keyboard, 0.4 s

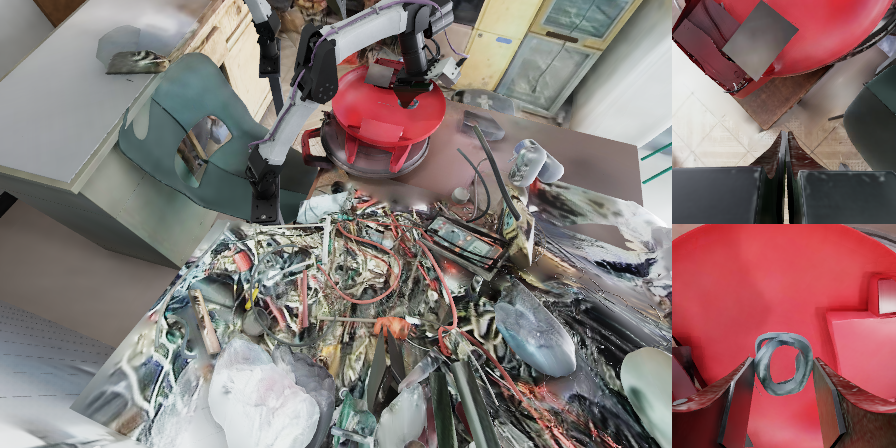R 211 637 717, 36 91 -18, -50 3 -86, 47. L 24 564 974, 43 59 -68, -89 16 -43, 0. Camera 810, 0 89 45, 100 0 0

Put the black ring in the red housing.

R> d9 f39 w14 k2 q2 j2 x46
